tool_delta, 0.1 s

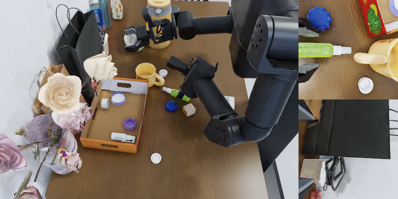R -132 782 951, -97 25 -6, -7 -2 100, 107. L 133 922 753, -30 94 16, 46 0 89, 58. Camera 950, -1 79 61, 100 1 0

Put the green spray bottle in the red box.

L501500507500500500501
